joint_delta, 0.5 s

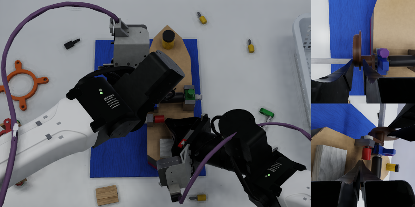R joints 42 77 27 23 -24 -75, 259 -26 106, 35 85 -41, 55 17 82, 0. L joints -50 97 77 -40 -34 -42, 315 52 143, 70 4 -71, 4 -100 -2, 15. Camera 4 4 860, 37 0 -93, 2 -100 1

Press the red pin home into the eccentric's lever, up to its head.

R364340492312374419500 L467488527437490461513
